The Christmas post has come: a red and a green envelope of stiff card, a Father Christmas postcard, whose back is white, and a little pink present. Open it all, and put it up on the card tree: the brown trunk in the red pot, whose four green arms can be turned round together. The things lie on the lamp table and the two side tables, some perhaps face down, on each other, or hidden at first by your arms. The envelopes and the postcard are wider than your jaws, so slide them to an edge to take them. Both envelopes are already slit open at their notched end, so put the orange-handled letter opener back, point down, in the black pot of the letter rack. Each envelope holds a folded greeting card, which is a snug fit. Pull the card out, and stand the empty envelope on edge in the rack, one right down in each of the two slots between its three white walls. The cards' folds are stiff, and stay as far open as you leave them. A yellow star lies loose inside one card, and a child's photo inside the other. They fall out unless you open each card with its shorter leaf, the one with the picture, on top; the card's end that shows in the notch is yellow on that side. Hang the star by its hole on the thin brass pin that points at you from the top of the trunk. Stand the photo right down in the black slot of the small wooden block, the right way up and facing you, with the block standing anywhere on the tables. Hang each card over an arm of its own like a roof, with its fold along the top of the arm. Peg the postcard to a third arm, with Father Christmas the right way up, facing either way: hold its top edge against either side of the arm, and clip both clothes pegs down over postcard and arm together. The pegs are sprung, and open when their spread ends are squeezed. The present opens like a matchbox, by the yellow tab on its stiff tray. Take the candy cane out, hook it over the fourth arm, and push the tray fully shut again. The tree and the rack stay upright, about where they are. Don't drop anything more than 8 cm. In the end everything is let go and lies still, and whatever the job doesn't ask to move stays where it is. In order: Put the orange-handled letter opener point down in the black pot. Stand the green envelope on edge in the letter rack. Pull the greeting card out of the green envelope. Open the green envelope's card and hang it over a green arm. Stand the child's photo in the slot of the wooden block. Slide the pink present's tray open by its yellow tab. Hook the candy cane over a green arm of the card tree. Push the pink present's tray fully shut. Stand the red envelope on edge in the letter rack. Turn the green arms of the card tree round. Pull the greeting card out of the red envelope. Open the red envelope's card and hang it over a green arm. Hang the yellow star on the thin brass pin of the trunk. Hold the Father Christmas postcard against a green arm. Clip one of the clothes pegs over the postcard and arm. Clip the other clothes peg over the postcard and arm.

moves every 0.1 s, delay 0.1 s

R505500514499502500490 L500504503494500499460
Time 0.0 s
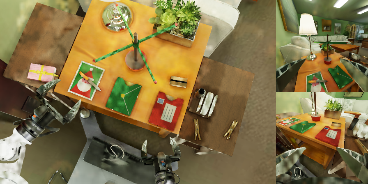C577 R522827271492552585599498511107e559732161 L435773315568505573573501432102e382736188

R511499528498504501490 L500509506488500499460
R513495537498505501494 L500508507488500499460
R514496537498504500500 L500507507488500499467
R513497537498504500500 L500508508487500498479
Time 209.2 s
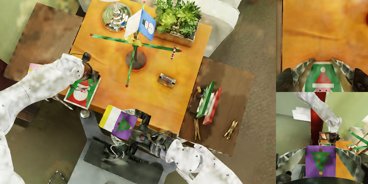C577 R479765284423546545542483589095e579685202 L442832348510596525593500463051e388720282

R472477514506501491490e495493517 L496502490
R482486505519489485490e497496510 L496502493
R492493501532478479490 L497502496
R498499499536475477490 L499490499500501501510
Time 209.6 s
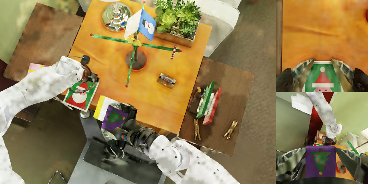C577 R473760288428549548522451584095e577681207 L442832347510596525593500463051e385719281

R499500498536475477490 L500477500501501501510
R499500498535475477490 L499475491507505504506
R499500498535475477490 L497481479512509506500
R499500499536475477490e499497503 L497491464513511508500
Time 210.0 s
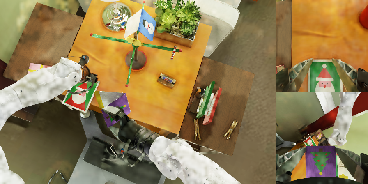C577 R472759287427549547466414537095e576678209 L440824342505593536589512457060e379716278

R500501499536476477490e499498502 L495493461513511509500
R500500501536477477490 L496495461512512509500
R499500500536476477490 L494496463512511509500
R490494509523487481490 L493498468511510508500
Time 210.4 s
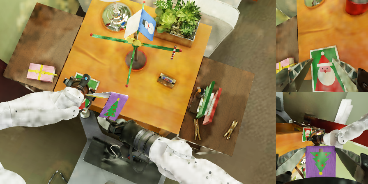C577 R472759288427549548437425482095e574675212 L438821330500586551580530449060e373716274

R483488519510499486490 L494499471509509508500
R476482518506501490490 L494500477507506507500
R477484520506502490490e483491526 L496500478508507507500
R479486525507503489490e478492530 L495499477510508508500
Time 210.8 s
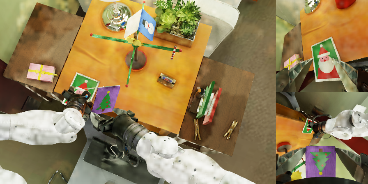C577 R467756296439557555423440476095e569670221 L435820322498578563571546446060e372718271

R480487521506502492490 L496502478507507506500
R484491524506503491490 L496503479506507507500
R487492531507506488490 L494500481509507509500
R487492525506504491490 L497502481507506507500e502516488
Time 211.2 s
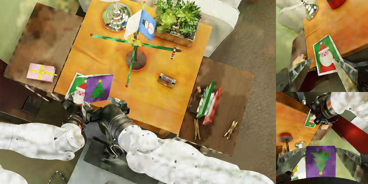C577 R462752307452560564414455478095e560667232 L433819315496568573559560447060e373722268

R489494526506504492490 L496504481507506507500e501517486
R494498534507507489490 L493502483510506509500
R492497528506505491490 L495504483507505508500
R494500527505505492490 L497505485507505508500
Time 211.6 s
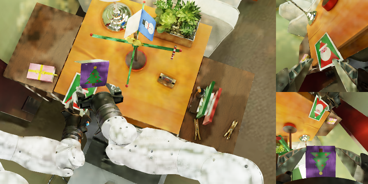C577 R459751319466560573407470482095e546664242 L432820308496558582547573451060e374729263

R500503533505509491490 L497502489510506509500e504519481
R498502528504507492490 L498504488507506508500e501517478
R499504527504507493490 L495506487507504508500
R504506533505510492490e469512516 L497503490510505509500
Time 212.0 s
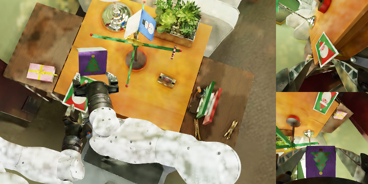C577 R460752330480558579402480490095e535665248 L431820305497548588536583457060e376735256

R503507528504509493490 L497505489508504508500
R503507527503509493490 L496506491508503509500
R507508530503511493490 L500505494510504510500
R506509526502509494490 L499506494508503508500
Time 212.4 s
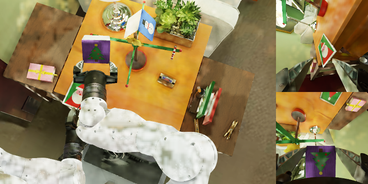C577 R463755343500555583400492505095e523670254 L432822301499534594521592467060e378742245

R507509522502508495490 L499505497507502507500
R508508519501508496490 L502503500507502506500
R506507516501507496490 L502503500506501506500
R505505513501506497490e490518504 L501502500505501505500e508508483
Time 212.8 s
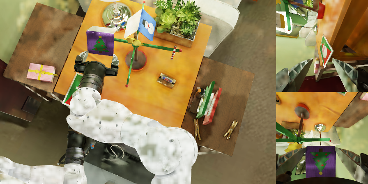C577 R466758350511554584401497515095e516675256 L433823300499526597513596475060e381746239

R504505510500505498490e494518503 L501502500504501504500
R502505507500504499490 L498503499503500503500
R500501505 L502501502504501503500
L505501503506501504500e511508483
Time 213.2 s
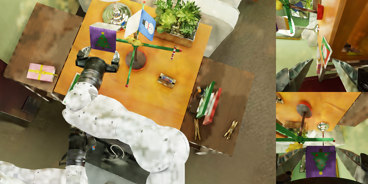C577 R467759353517553583402500520095e513679257 L434824300499521598508598480060e385749234

L506502503507501505500e514509480
Re507509500 L500506500505500506500
Re508510500 L501504502505501506500
R500502499 L502501503504501503500
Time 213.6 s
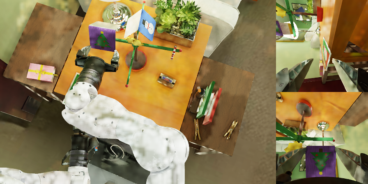C577 R467759353517553583402500520095e514681257 L436825301500512599500599488060e390752229

L502500502e504502490
Le500500490
L496501499
hold
